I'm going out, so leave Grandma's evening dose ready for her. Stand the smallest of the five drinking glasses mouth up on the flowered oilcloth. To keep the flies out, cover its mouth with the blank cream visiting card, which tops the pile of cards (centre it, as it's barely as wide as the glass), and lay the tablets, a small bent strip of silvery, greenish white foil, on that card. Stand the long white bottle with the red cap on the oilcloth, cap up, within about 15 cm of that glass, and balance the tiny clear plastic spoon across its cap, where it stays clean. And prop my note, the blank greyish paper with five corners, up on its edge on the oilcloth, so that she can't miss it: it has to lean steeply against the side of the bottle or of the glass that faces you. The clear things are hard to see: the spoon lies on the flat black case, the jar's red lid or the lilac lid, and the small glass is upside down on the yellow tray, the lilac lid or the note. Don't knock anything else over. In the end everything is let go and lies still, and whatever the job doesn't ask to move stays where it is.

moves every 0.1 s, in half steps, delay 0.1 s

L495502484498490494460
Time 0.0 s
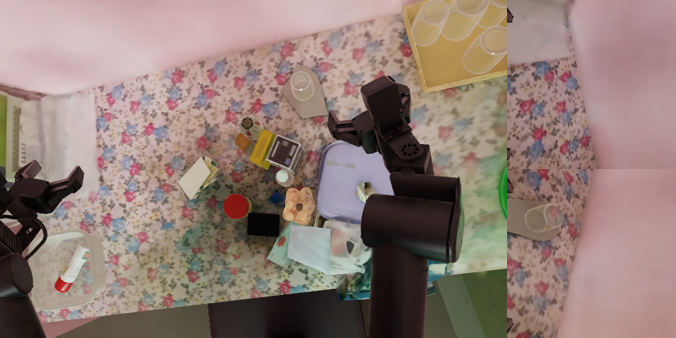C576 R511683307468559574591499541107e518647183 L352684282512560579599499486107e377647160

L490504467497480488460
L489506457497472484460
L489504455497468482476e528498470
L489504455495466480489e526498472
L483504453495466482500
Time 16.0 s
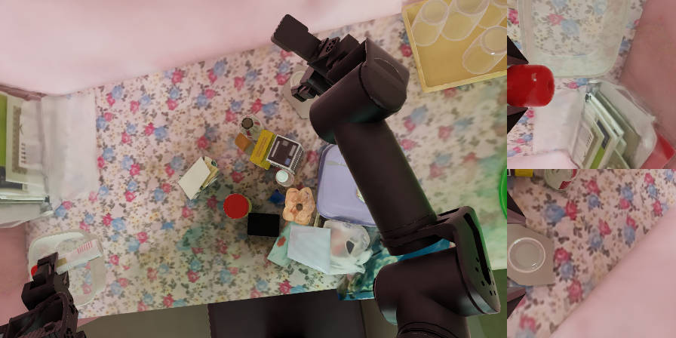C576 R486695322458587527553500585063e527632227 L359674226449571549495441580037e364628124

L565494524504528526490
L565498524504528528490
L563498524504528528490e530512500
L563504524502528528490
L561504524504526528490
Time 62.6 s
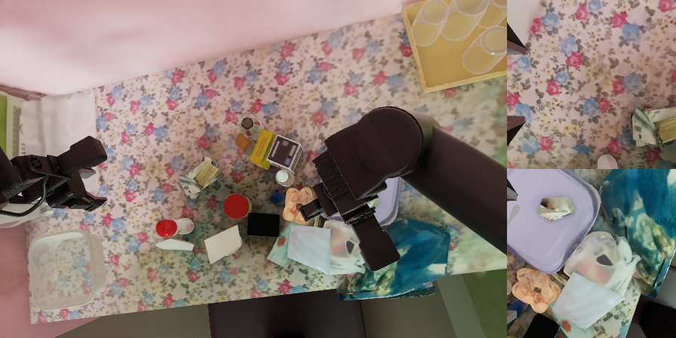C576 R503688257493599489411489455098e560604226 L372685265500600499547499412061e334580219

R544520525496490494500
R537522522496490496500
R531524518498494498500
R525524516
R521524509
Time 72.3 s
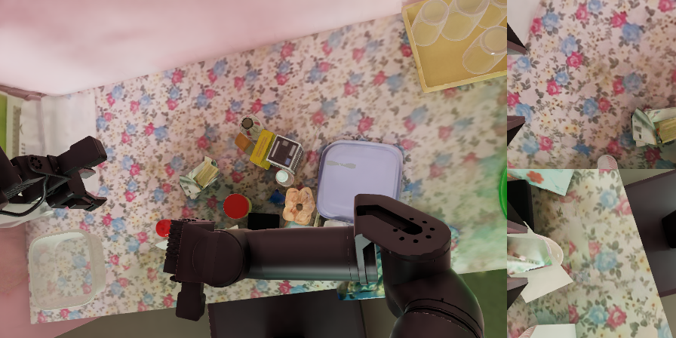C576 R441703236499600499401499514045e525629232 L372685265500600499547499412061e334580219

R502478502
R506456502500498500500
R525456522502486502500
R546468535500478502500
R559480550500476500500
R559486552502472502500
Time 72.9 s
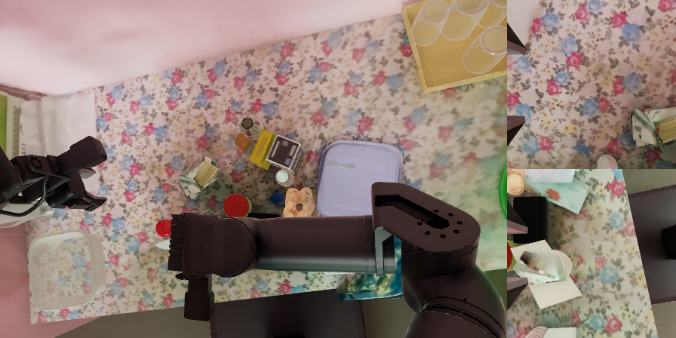C576 R446695238498600498400498502045e531624235 L372685265500600499547499412061e334580219

R563494552502472502500
R565496550500474500500
R563500548500472500500
R563502550500472502500
R565504550500472500500
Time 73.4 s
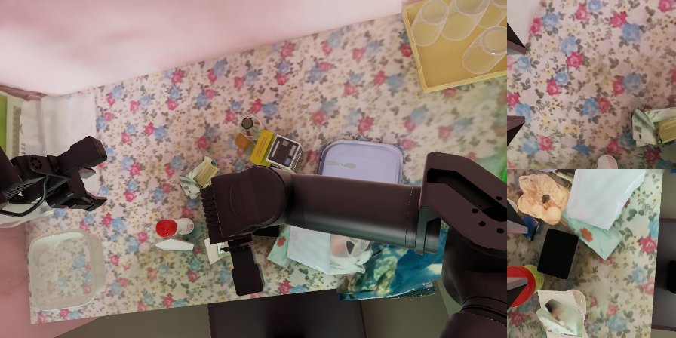C576 R460694249496600496403495475045e539613239 L372685265500600499547499412061e334580219

R565504550500472500500
R563504548500472500500
R565506548500474500500
R563508548500474500500
R563510548500472500500
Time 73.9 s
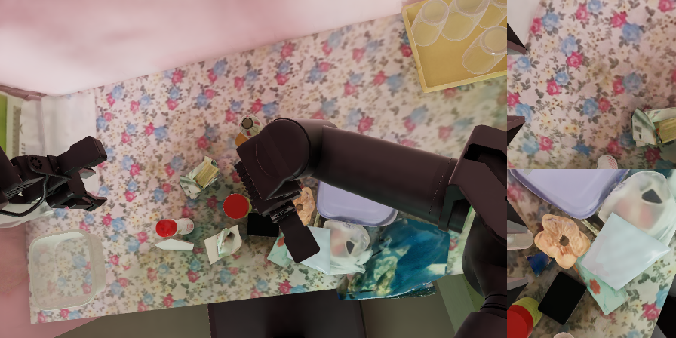C576 R475696259495600493414492450045e542605243 L372685265500600499547499412061e334580219

R561510546500472500500
R561510544500472500500
R556510540500472502500
R550508537500474502500
R546510533500472500500
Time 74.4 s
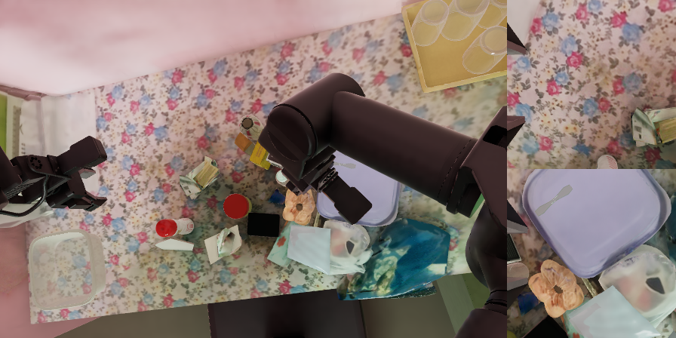C576 R489699269495599491431490429045e542601245 L372685265500600499547499412061e334580219

R544512529500472500500
R539512525498472500500
R537510522498470500500
R533512520500470502500
R529512516500470502500
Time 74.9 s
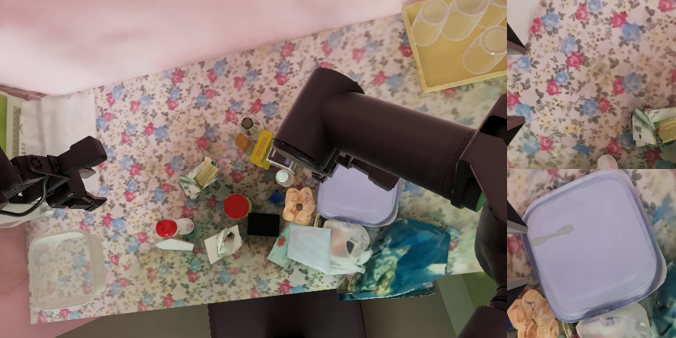C576 R498702276496599488452488413045e542597247 L372685265500600499547499412061e334580219

R531514512498472500500
R525514510498474500500
R518510507500482500500
R512508505500484500500
R508510505500482500500
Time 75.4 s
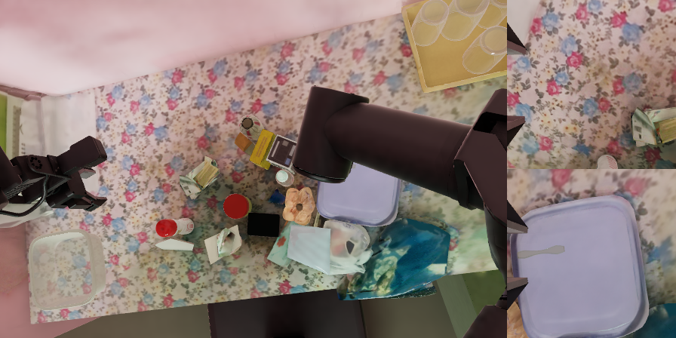C576 R503705279497599487472486405045e543594247 L372685265500600499547499412061e334580219

R508512503498482500500
R506514500498488500500
R506514500500494500500
R504512498
R504508498
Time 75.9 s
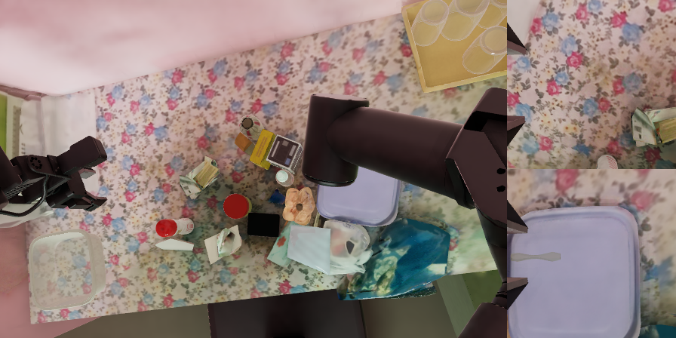C576 R504708279498599486483486403045e542593248 L372685265500600499547499412061e334580219

R502504498
hold
hold
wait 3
R502506498500498500482
R500512498500498500482
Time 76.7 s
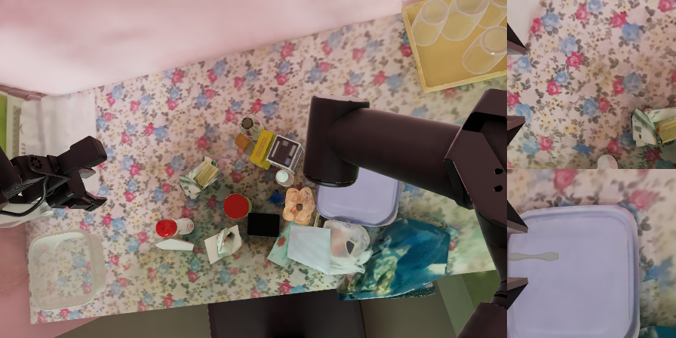C576 R504708279498599486483486403043e542594248 L372685265500600499547499412061e334580219

R500512496500500500486
R500512496
R500512498
R500510498
R498510498
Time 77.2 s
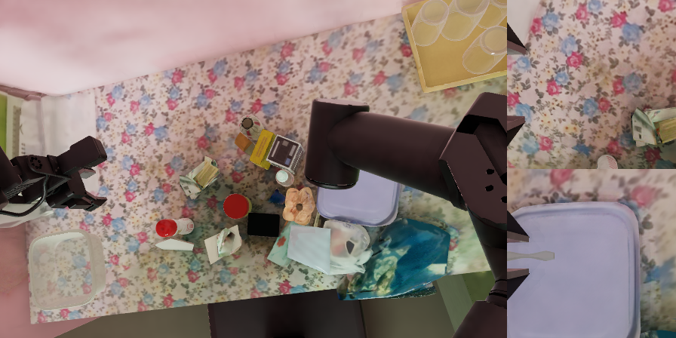C576 R504711278498599486483486402027e541595248 L372685265500600499547499412061e334580219

R500514498
R500512498
R500512498
R500512498
R500510498
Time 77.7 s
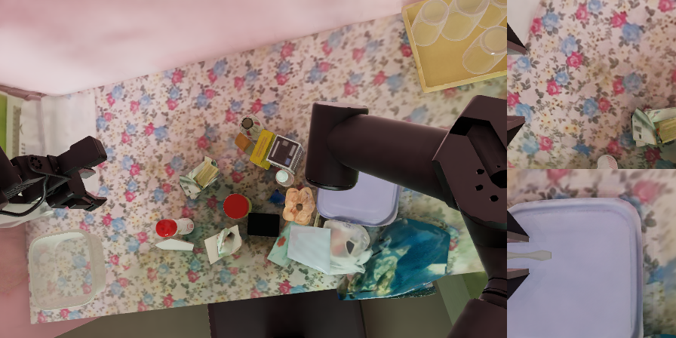C576 R504714278498599486483486402027e540597248 L372685265500600499547499412061e334580219

R500510498
R500514500
R500512498
R500508498
R500508500
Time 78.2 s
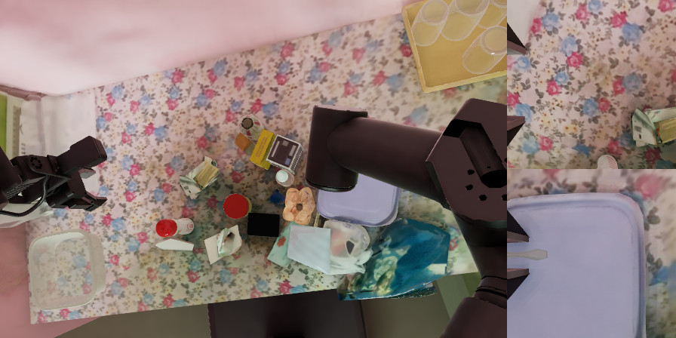C576 R504717277498599486483486402027e539599248 L372685265500600499547499412061e334580219

R500510500
R500510498
R500500500
hold
hold
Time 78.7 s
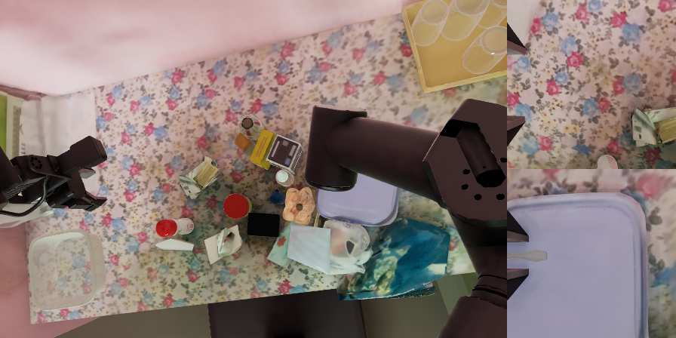C576 R504717278498599486483486402027e539599248 L372685265500600499547499412061e334580219

hold
R500498500
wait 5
R500500500500500500474
R500500500500500500474
R502500500500500500484
R504498502500500500491
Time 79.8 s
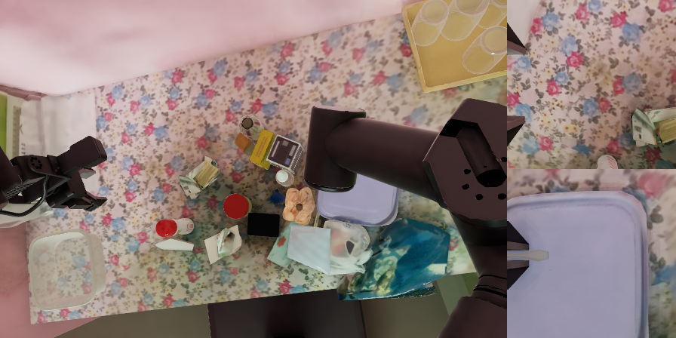C576 R503717277498599485484485402011e539599248 L372685265500600499547499412061e334580219

R504498502500500500491
R502498502500500500491
hold
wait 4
R500478498502502500491
R501456492
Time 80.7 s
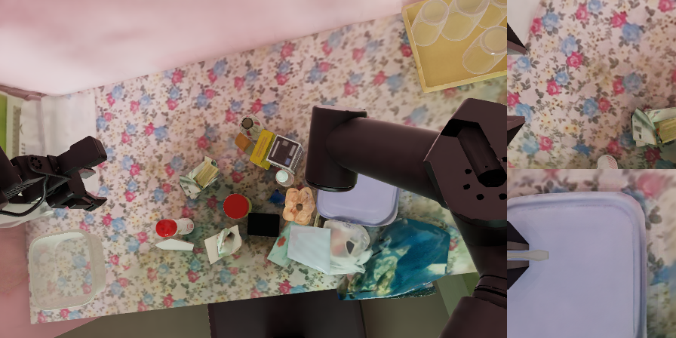C576 R504716277498599485484485402011e540598248 L372685265500600499547499412061e334580219

R483430477502510500491
R464416464502518498491
R438416460502520500491
R426424461504518500491
R430440467504518500491
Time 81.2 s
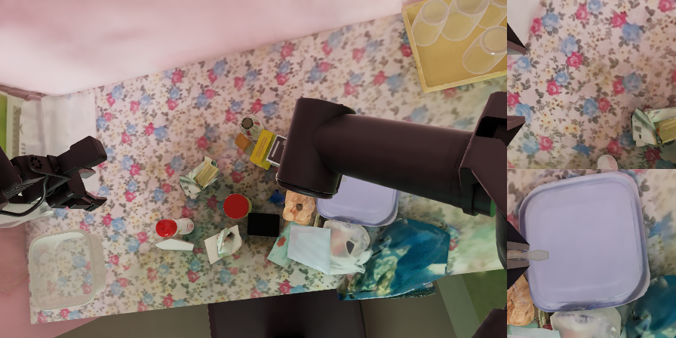C576 R495697268498599488469488406011e544593247 L372685265500600499547499412061e334580219

R436456470500518502491
R440464474500518502491
R439468476502520500491
R437470476502520498491
R439472476500520498491e471492518
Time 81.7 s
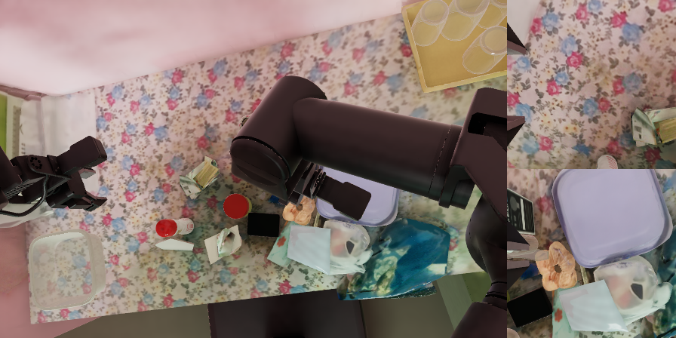C576 R481688262497600490454490412011e540595249 L372685265500600499547499412061e334580219

R437472478500518500491e473486520
R443472482502518498491
R439474480502518498491
R439476478502518498491
R437476478502518498491
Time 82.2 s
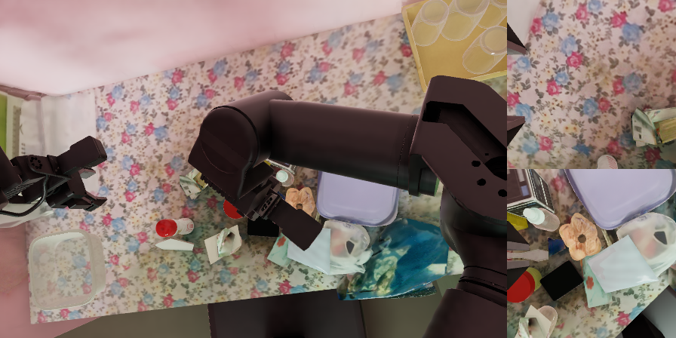C576 R466681257497600492438492422011e533594252 L372685265500600499547499412061e334580219

R435476478502518498491
R433478478502518498491
R433480478502518498491
R435482478502518498491
R433482478500518500491
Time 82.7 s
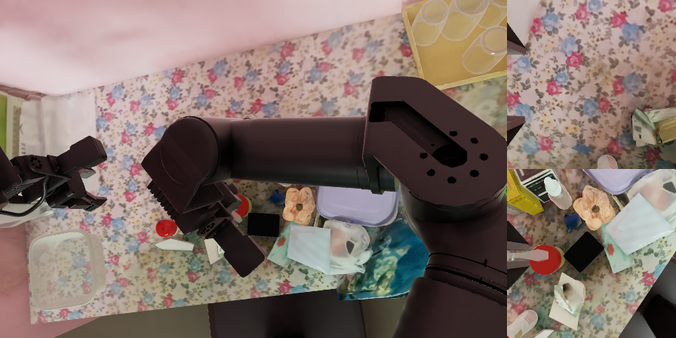C576 R450675253498600496424495435011e525595255 L372685265500600499547499412061e334580219

R431484478500518500491
R429486477502518498491e452528501
R429490477500518498491e448532499
R427492477498518500491
R433496484500520500491
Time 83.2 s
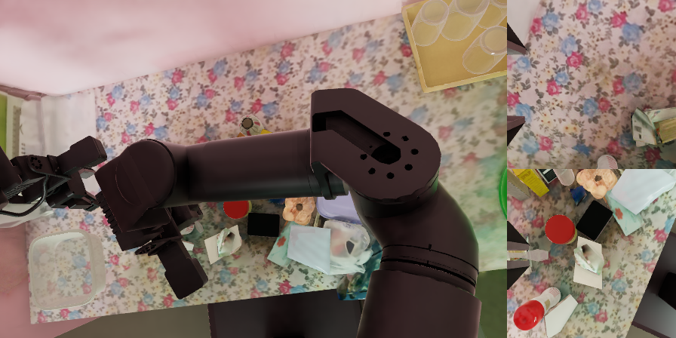C576 R433671249499600498414498449011e514600256 L372685265500600499547499412061e334580219

R437498484502518500491
R445502486500518498491
R448504491500520498491
R454508493500516500491
R458512495500510500491
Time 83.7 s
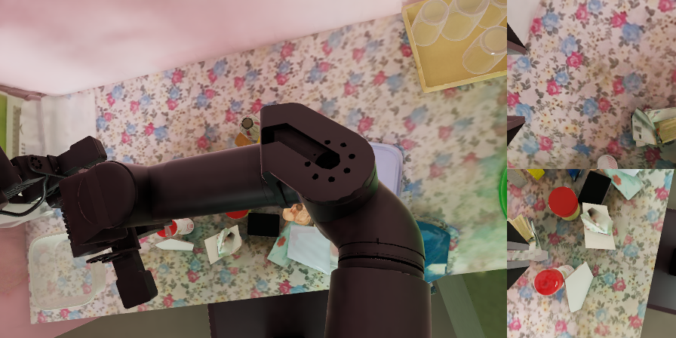C576 R419671247499600500406499466011e502604255 L372685265500600499547499412061e334580219

R464514500
R468516500
R476520500
R482520501e476496498
R490514501e486496499
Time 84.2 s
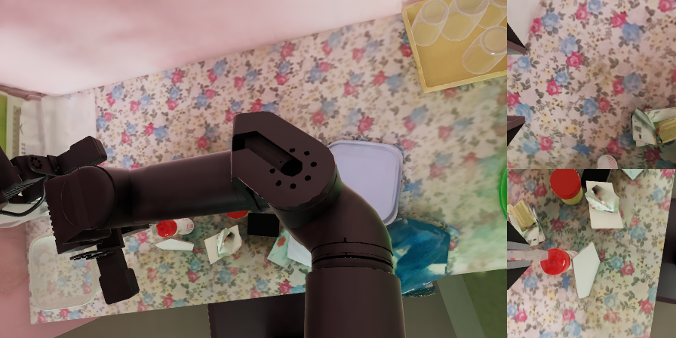C576 R411675248499600500405499469011e494605254 L372685265500600499547499412061e334580219

R494510504
R494512504
R494514504
R496516502
R496516500
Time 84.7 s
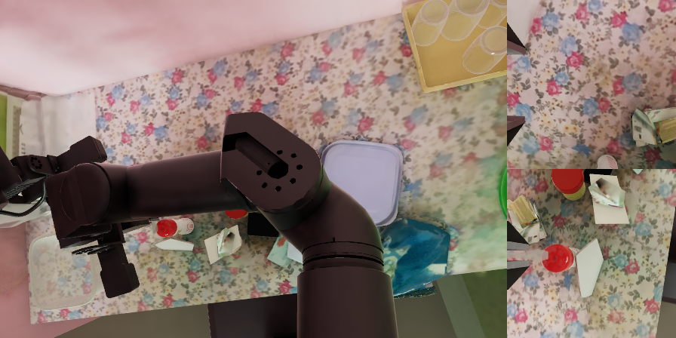C576 R409678249499600500405499469011e492605254 L372685265500600499547499412061e334580219

R498512498
R498506496
R498504496
R498502496
R500502496
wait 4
R503504486
R506510474
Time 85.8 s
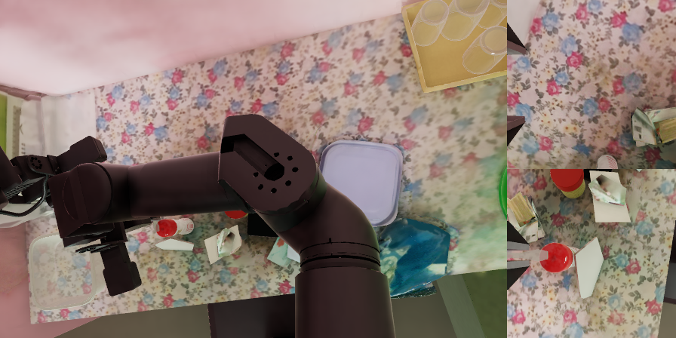C576 R409680249499600500405499469011e491606253 L372685265500600499547499412061e334580219

R508514472
R509514481
R507510488
R506512494
R504514496
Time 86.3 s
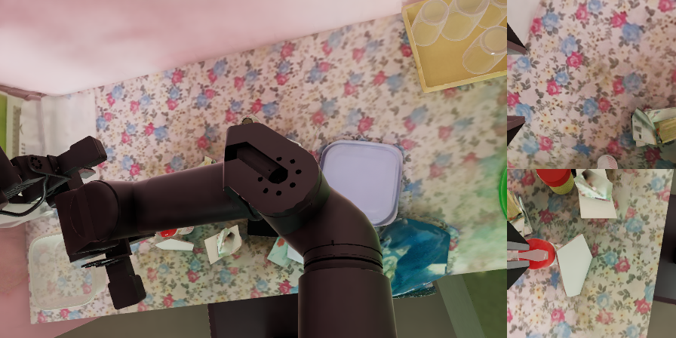C576 R410683244499600500405499468011e492608252 L372685265500600499547499412061e334580219

R504514496e505520490
R504514500e503520490
R502516500
R502514504
R502506502
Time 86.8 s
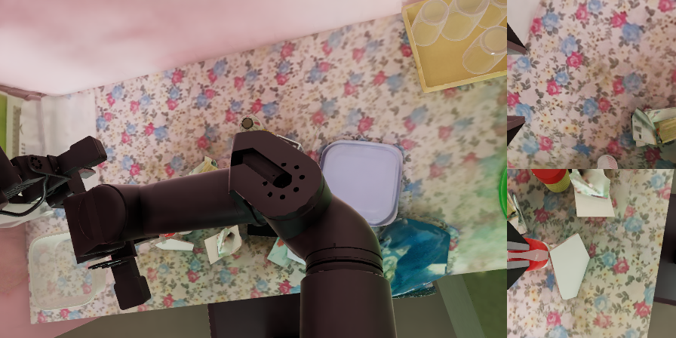C576 R410686243499600500405499468011e492611250 L372685265500600499547499412061e334580219

hold
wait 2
R500500502500500500515
R500500502500500500515
R500500502500502500512
hold
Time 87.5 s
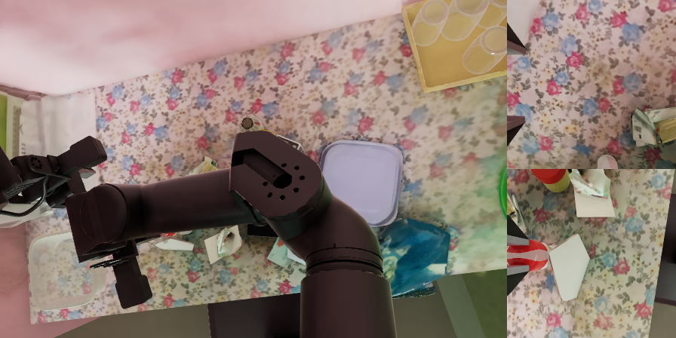C576 R411687243499600500405499469022e492611250 L372685265500600499547499412061e334580219

hold
hold
R500480500
R502460500
R514454501
R528460504
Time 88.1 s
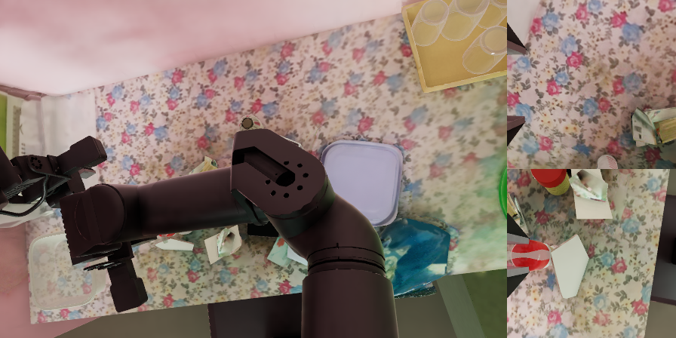C576 R411682242500600499405499469024e494611251 L372685265500600499547499412061e334580219

R538472502
R540482503
R538490502
R536492502
R534492502
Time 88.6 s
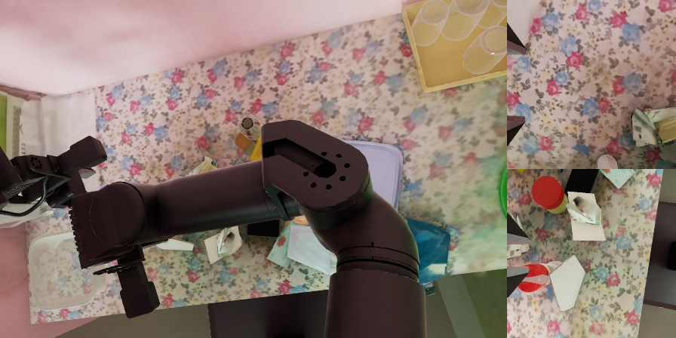C576 R420677242499600499405499469024e503609253 L372685265500600499547499412061e334580219

R532492502e530482508
R528492504e525480510
R524494504
R516498503
R514498501
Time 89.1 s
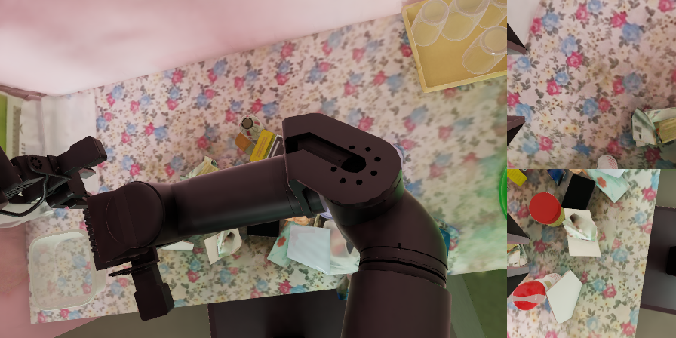C576 R426675242499600500405499469024e509606254 L372685265500600499547499412061e334580219

R514496501
R514496501
R514496503
R516494503e512482507
R512496503e507480508
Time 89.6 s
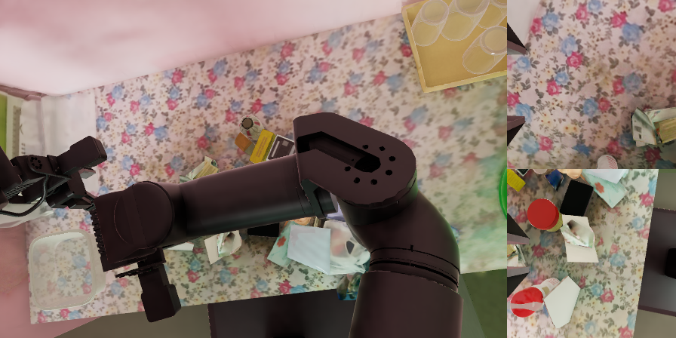C576 R429675242499600499405499469024e512606254 L372685265500600499547499412061e334580219

R508498503
hold
hold
hold
hold
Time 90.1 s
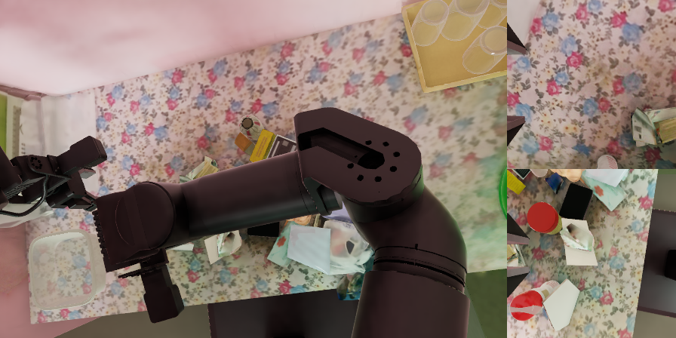C576 R430674242499600500405499469024e513604255 L372685265500600499547499412061e334580219

hold
hold
hold
hold
hold
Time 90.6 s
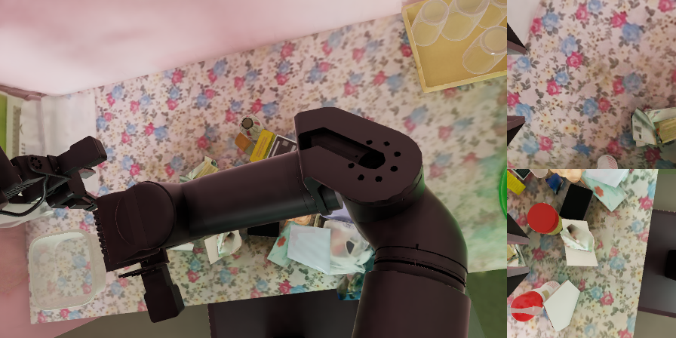C576 R431674242499600500405499469024e513603255 L372685265500600499547499412061e334580219

hold
hold
hold
hold
hold
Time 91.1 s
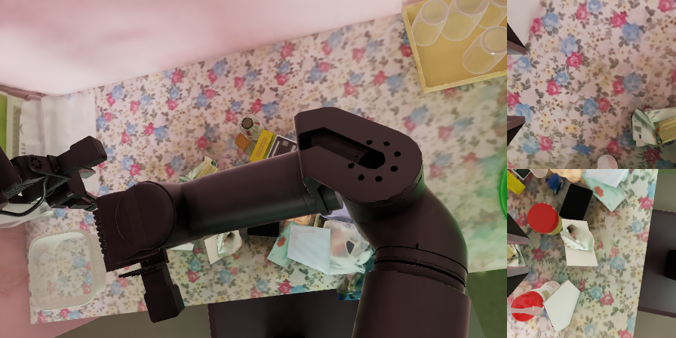C576 R431674242499600500405499469024e513603255 L372685265500600499547499412061e334580219

done
